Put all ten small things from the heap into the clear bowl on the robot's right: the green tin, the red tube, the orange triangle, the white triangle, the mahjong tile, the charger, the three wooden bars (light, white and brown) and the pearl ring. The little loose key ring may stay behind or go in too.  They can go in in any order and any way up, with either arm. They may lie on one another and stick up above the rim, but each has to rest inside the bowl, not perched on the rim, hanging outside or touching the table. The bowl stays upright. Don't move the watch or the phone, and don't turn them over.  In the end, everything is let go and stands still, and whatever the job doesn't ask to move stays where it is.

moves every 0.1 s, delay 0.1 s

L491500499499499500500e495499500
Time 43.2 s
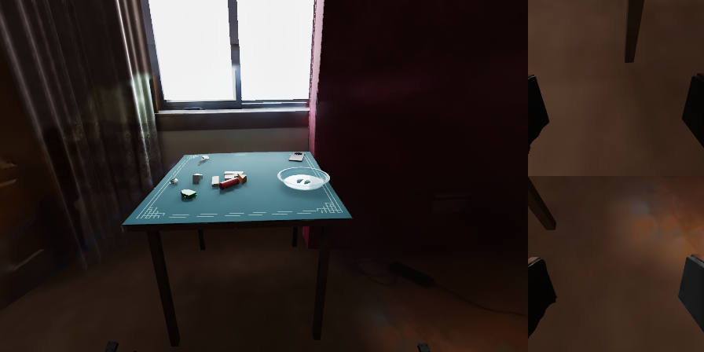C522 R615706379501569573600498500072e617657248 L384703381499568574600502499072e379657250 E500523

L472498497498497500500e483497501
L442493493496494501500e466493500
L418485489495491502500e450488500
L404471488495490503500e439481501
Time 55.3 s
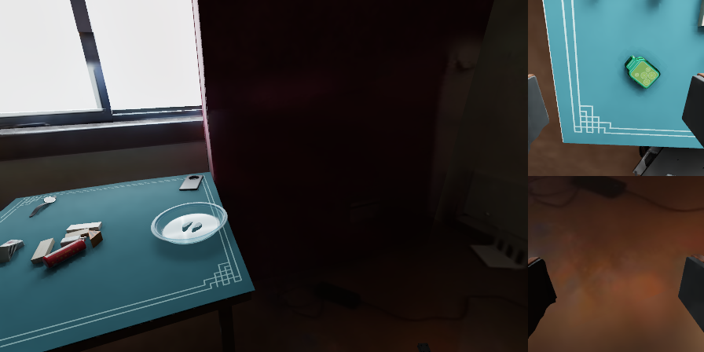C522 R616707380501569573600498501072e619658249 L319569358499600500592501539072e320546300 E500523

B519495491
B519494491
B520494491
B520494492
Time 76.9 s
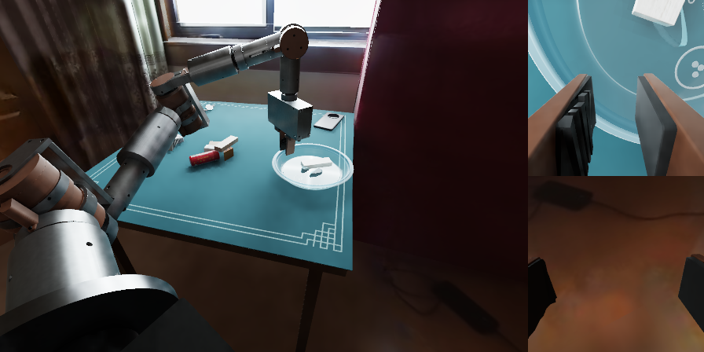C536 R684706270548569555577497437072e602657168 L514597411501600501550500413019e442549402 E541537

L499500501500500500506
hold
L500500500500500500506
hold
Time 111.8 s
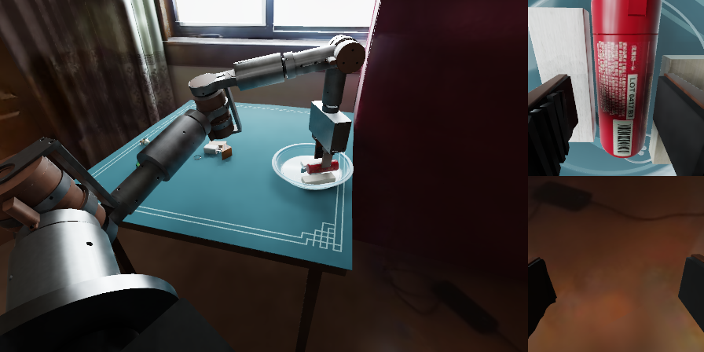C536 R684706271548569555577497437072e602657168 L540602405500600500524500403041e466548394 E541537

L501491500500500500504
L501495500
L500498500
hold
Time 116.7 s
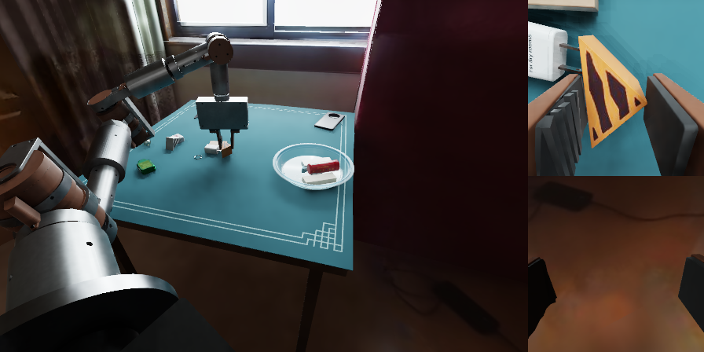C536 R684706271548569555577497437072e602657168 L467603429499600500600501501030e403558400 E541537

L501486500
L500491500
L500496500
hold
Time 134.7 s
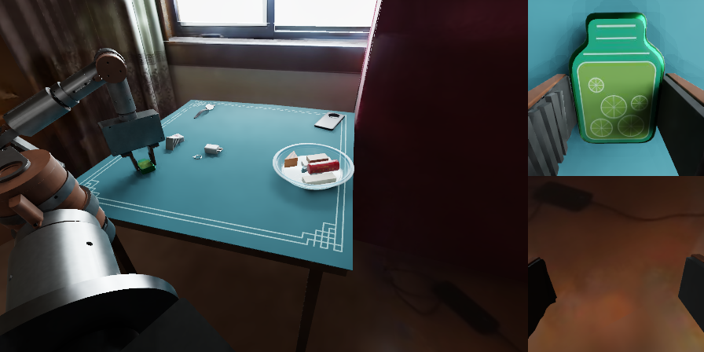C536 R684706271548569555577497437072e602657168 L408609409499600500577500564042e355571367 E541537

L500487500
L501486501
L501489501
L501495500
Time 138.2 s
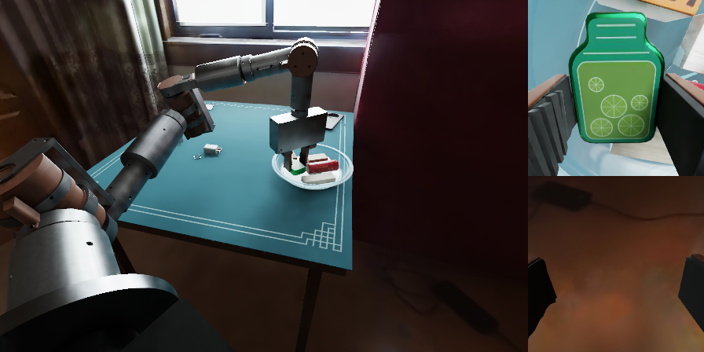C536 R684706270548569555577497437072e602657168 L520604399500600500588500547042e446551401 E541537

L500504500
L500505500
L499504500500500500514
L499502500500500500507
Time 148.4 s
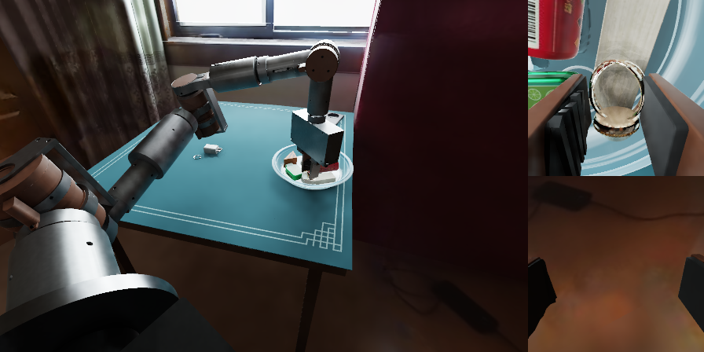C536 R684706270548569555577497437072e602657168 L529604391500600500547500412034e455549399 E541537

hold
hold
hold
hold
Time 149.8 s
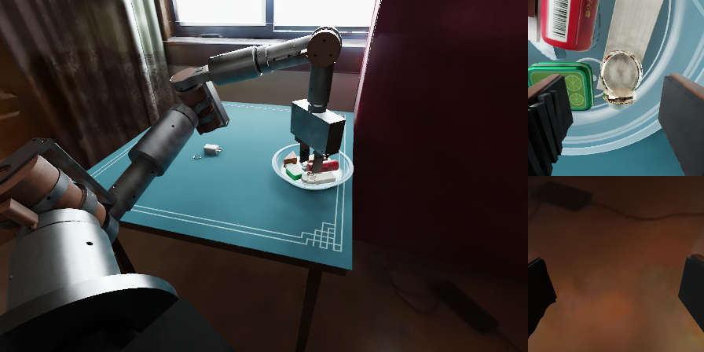C536 R684706270548569555577497437072e602657168 L528597391500600500548501412046e456546398 E541537

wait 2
L499500502e498500501
L495499507500503500500e494501502
L489498514500505500500e488502504
L482498520500506499500e482503506
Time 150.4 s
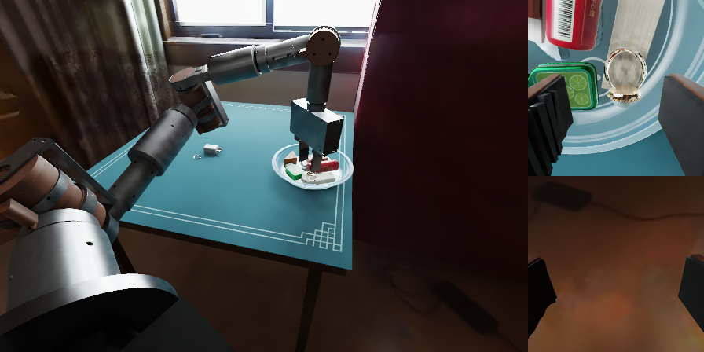C536 R684706270548569555577497437072e602657168 L527597393499600500544500410046e454546398 E541537

L477498525500508499500e476504507
L472498530500509500500e473505507
L467498533501510500500e469505507
L462498534501511499500e465506507
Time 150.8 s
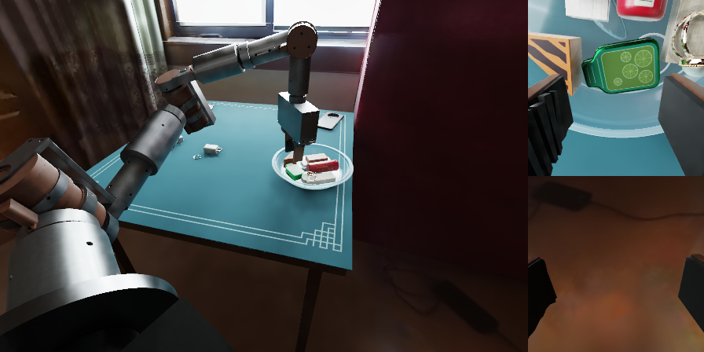C536 R684706270548569555577497437072e602657168 L516596404500600501532501405046e444548401 E541537

L458498534500512499500e462508506
L454499533500512500500e462508504
L452500532500512500500e461508502
L450501530500512500500e460509500
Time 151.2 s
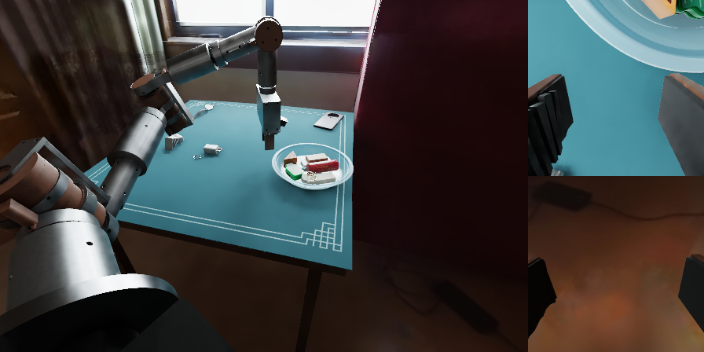C536 R684706270548569555577497437072e602657168 L498595418501600501512501401046e428551403 E541537

L449502527500512500500e461509498
L449502523500512500500e462509497
L451502519500511501500e465509495
L454503516500510501500e468508494
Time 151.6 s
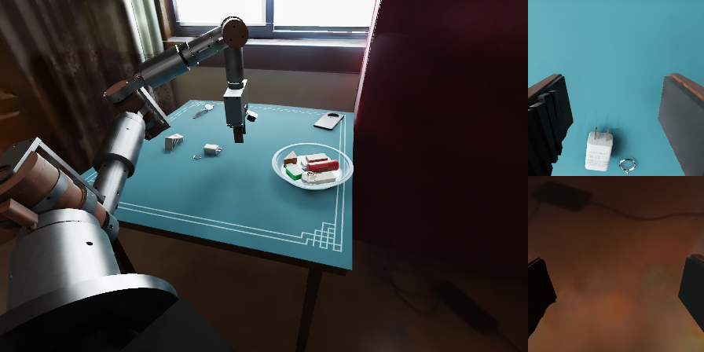C536 R684706270548569555577497437072e602657168 L474595430500600501490501400046e410555402 E541537

L459503513500509500500e471507494
L464503510499507500500e475507494
L471502507499506500500e481506495
L479501505500504500500e486504496
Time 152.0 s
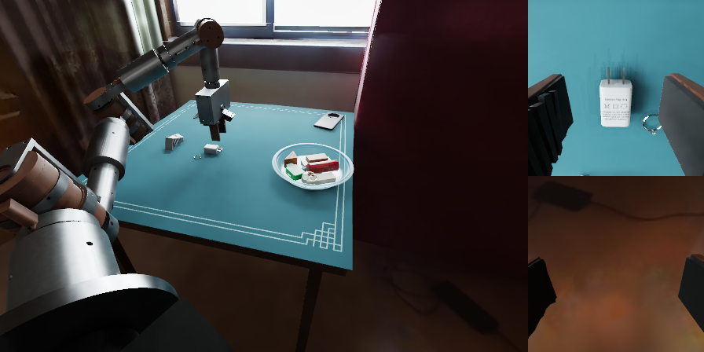C536 R684706270548569555577497437072e602657168 L460596433500600501479501402046e401557400 E541537

L488501503e491502497
L495501501e496501499
hold
hold
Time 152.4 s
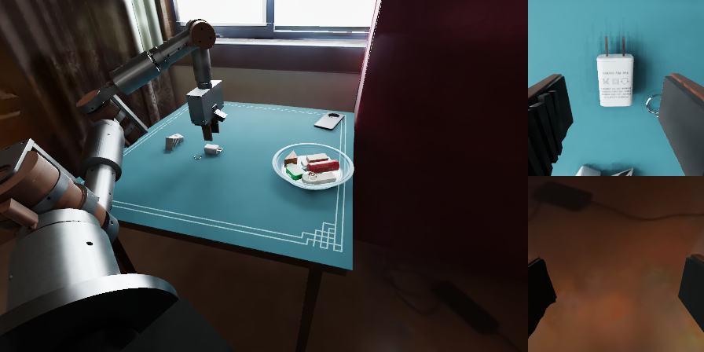C536 R684706270548569555577497437072e602657168 L455597434500600500477500403046e397558398 E541537

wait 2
L498506500
L496511501
L494513501
L494514501
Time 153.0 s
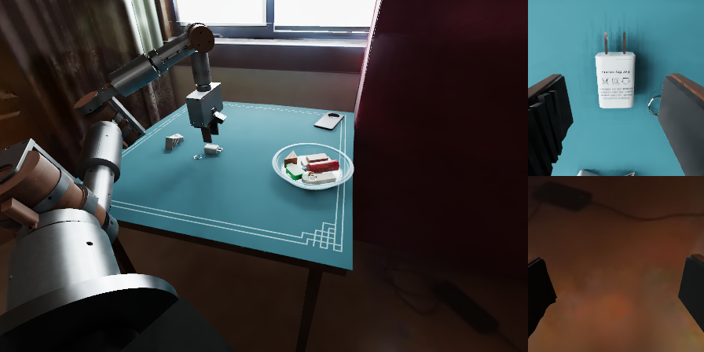C536 R684706270548569555577497437072e602657168 L454600435500600501477501403046e395559398 E541537

L497508501
L499508500
L500510500
L499511500
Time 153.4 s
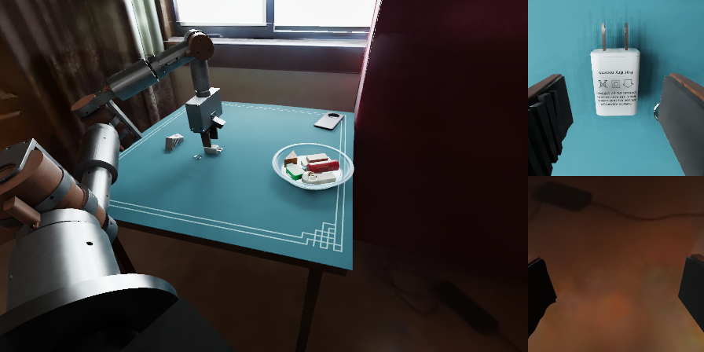C536 R684706270548569555577497437072e602657168 L453604435500600501477501403046e394561397 E541537

L499510500
L499509500499500500493
L500508500499500500493
L500505500500500500489
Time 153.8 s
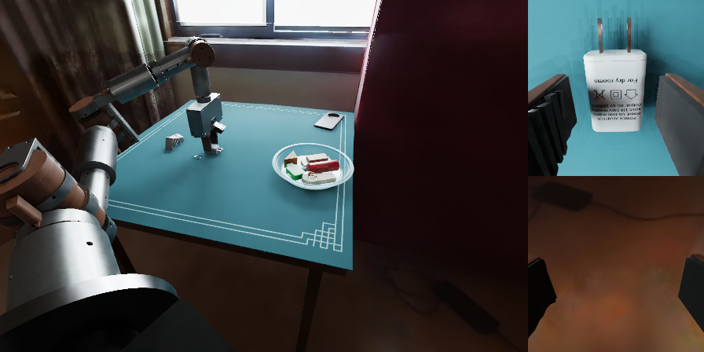C536 R684706270548569555577497437072e602657168 L453608435500600500476500403041e392562397 E541537

L499503500500500500490
L500502500500500500486
L500501500500500501486
L500500500500500500486
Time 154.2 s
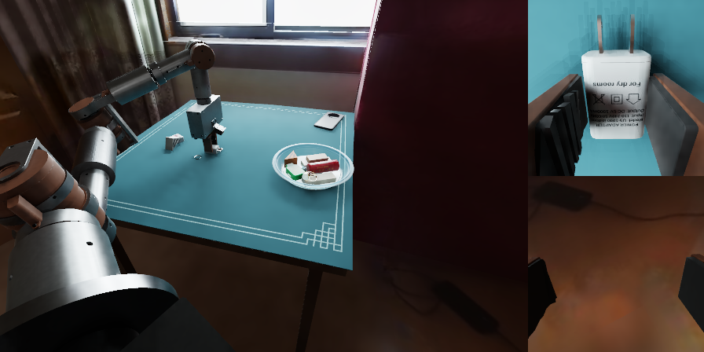C536 R684706270548569555577497437072e602657168 L453609435500600500476500403030e392562397 E541537

L500500500500500500493
L500500499500500500493
L500500499500500500493
hold
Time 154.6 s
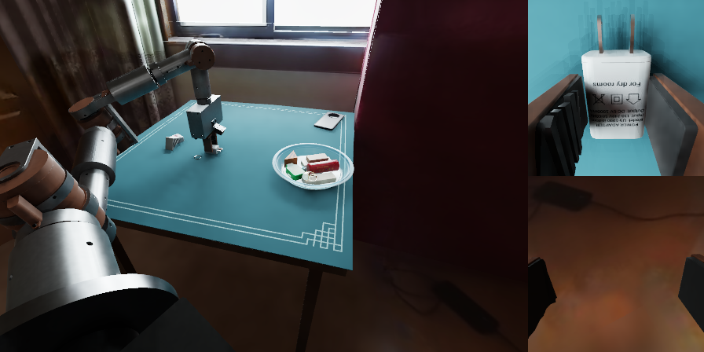C536 R684706270548569555577497437072e602657168 L453609435500600500476500403030e392562397 E541537

L500497500
L500493500
L500489500
L501486500
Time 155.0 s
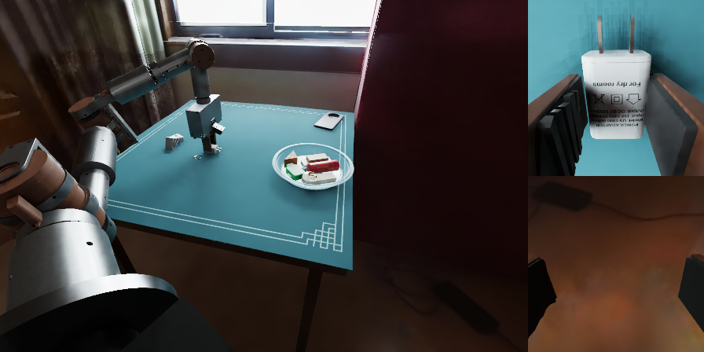C536 R684706270548569555577497437072e602657168 L452608435499600500477500403030e392562397 E541537

L501485500
L501488500
L501495500
hold
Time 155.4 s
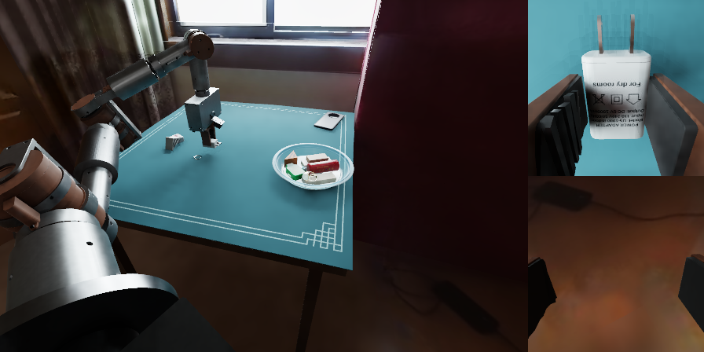C536 R684706270548569555577497437072e602657168 L453603435499600500477500403030e394560397 E541537

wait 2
L510498498e506498502
L537495492500501499490e525493508
L570491481500502499490e548487513
L592488466500503499490e567482514
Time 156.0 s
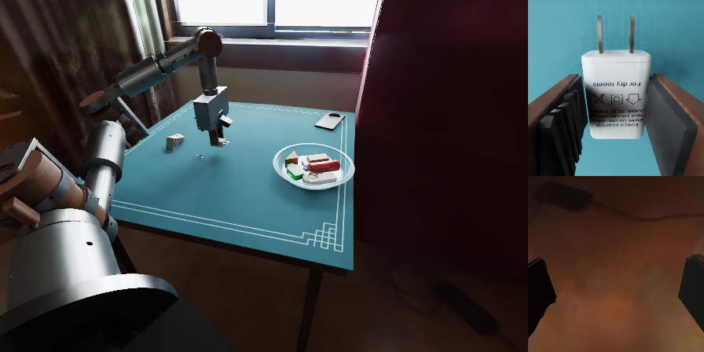C536 R684706271548569555577497437072e602657168 L468601431500600500476500403030e406557400 E541537

L601487453501504500490e578479509
L598489443501504501490e581478501
L585491439500504501490e574480494
L563494446500503501490e559485491
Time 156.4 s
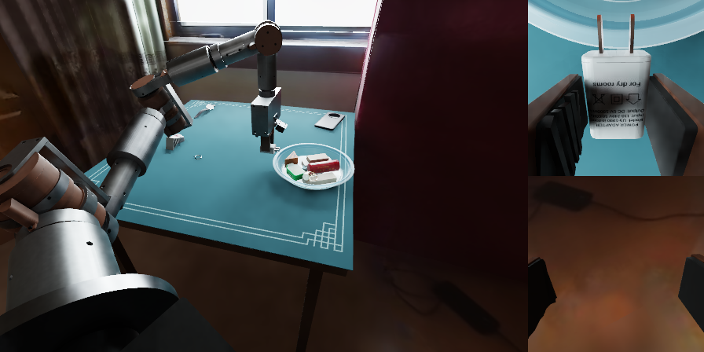C536 R684706270548569555577497437072e602657168 L505596413500600500473500404030e431550403 E541537

L537497465e536491492
L515499486e515496496
L502500498
hold
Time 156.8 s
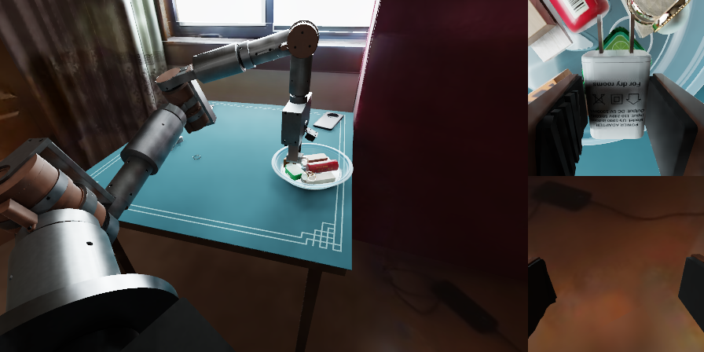C536 R684706270548569555577497437072e602657168 L519595400500600500470500404030e446547401 E541537

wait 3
L500505500
L500511501
L500511501
L499511500
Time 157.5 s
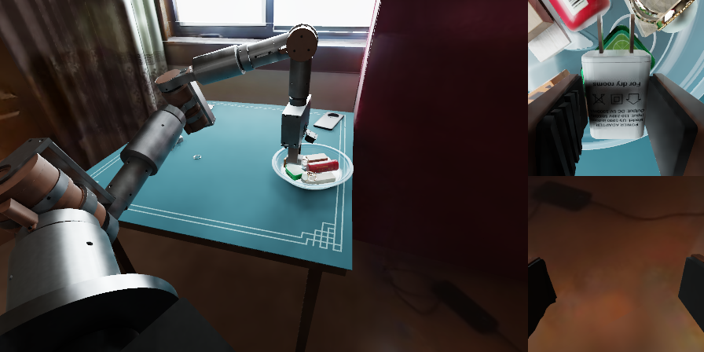C536 R684706270548569555577497437072e602657168 L519597401500600500470500404030e446548401 E541537

L499510500
L500508501
L500505501
L499505500
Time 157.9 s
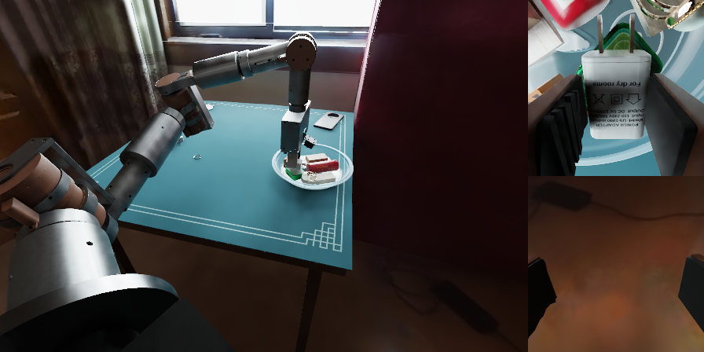C536 R684706270548569555577497437072e602657168 L519601401500600500471500404030e445550401 E541537

L500505500
L500503500500500500514
L500501500500500500507
hold
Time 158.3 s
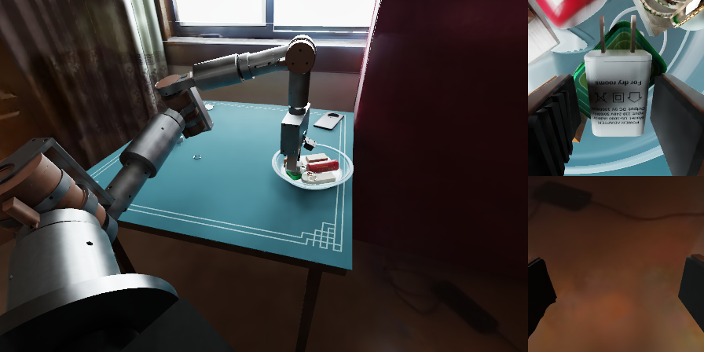C536 R684706270548569555577497437072e602657168 L518602401500600500470500404038e445550401 E541537

hold
hold
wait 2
L500494500
L500488500
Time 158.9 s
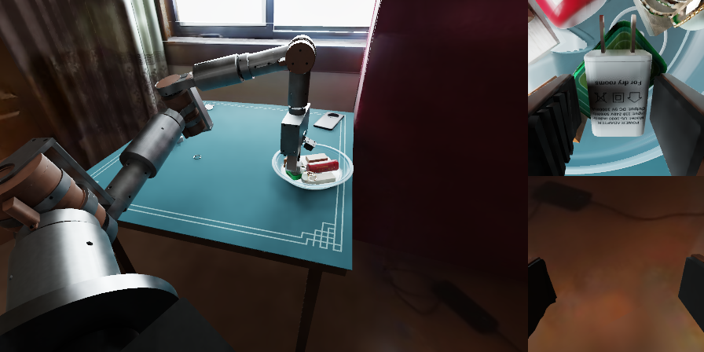C536 R684706270548569555577497437072e602657168 L518602401500600500471500404037e445550401 E541537

L500486500
L500489500
L500493500500500500511
L500495500500500500511
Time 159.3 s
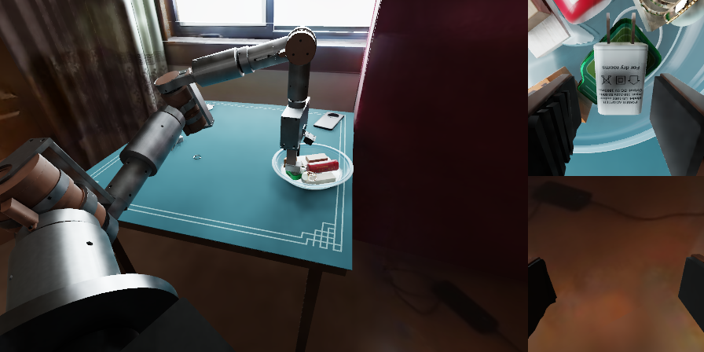C536 R684706270548569555577497437072e602657168 L518598401500600500472500404041e445548401 E541537

L501498500
hold
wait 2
L494498507500497500500e495501501
L479496525501488499500e480503504
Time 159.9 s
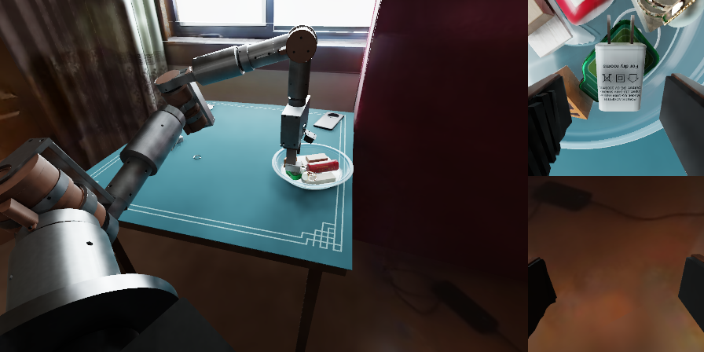C536 R684706270548569555577497437072e602657168 L518597402500600500472500404048e443548401 E541537

L457494547501477498500e461507507
L434492563501466498500e444511507
L412493569501459498500e432514503
L394496566500455498500e424517497
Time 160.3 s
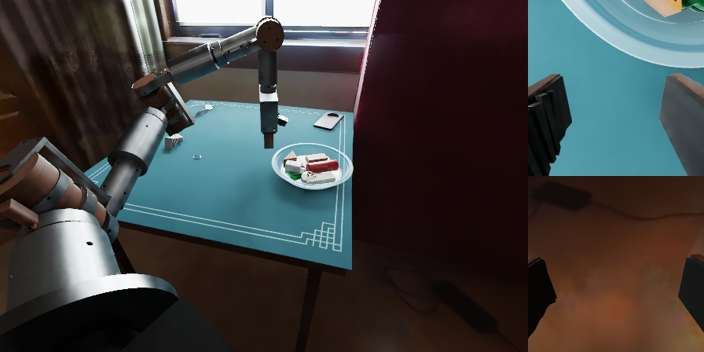C536 R684706270548569555577497437072e602657168 L496595422501600502511502401048e426551402 E541537

L381500556499452499500e422519490
L376504541499452500500e425520483
L381507526498456500500e431520478
L395508512498462500500e443518476
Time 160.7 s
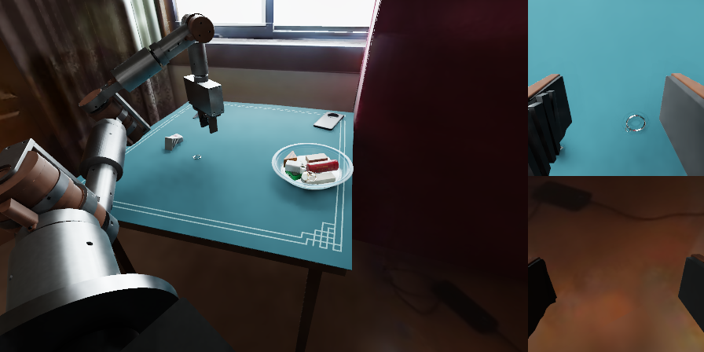C536 R684706270548569555577497437072e602657168 L446595443500600502573502431048e396559398 E541537

L419507503498471500500e457514479
L452505499499483500500e475508486
L481503499500493500500e490504494
L497500499
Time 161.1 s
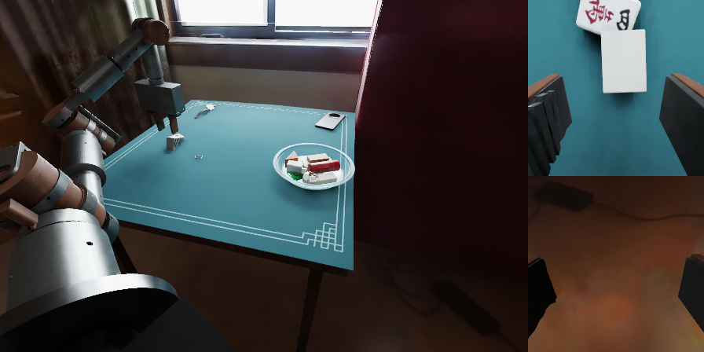C536 R684706270548569555577497437072e602657168 L416597444499600500593501462048e380564390 E541537

hold
hold
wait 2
L503502500
L506504500499498500500
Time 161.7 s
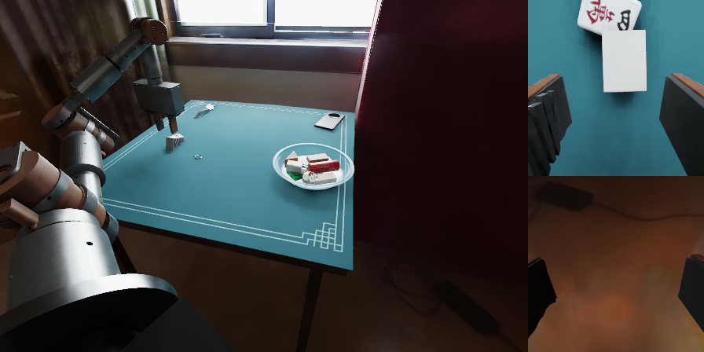C536 R684706270548569555577497437072e602657168 L416597444499600500593501463048e379564390 E541537

L504509500
L502512500
L500513499
L499512499
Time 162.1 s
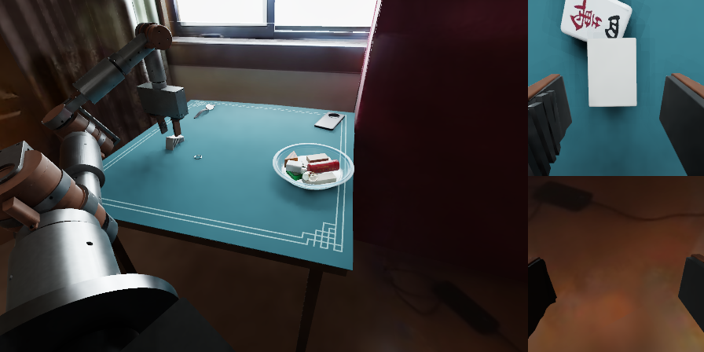C536 R684706270548569555577497437072e602657168 L418600444499600500593500464048e379564390 E541537

L499508500
L499507500500500500493
L500507500500500500493
L499505499500500500489
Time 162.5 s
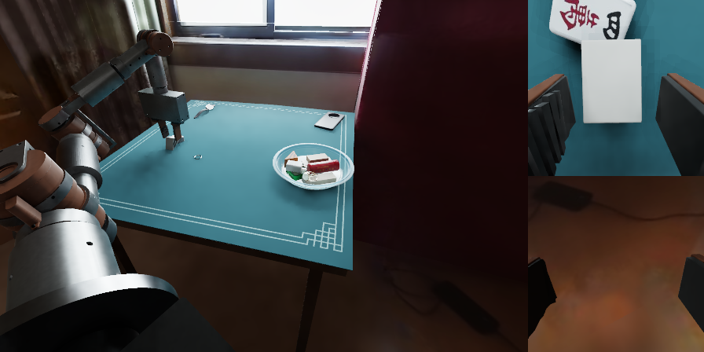C536 R684706270548569555577497437072e602657168 L418604444500600500593500464043e378565389 E541537

L500503499500500500490
L500502500500500500486
L500501500500500500486
L500500500500500500486
